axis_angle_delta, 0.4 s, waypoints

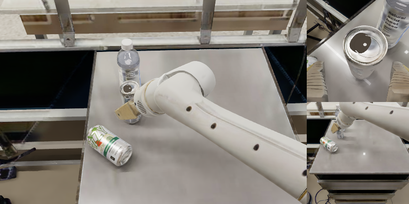R 674 114 89, 52 44 -73, 65 -76 0, 97. Camera 122 90 771, 63 -4 -78, -6 -100 0

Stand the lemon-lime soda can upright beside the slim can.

position: -4.9 0.1 1.9; rotation: -0.68 0.68 0.28 7.1; gripper: 10.4
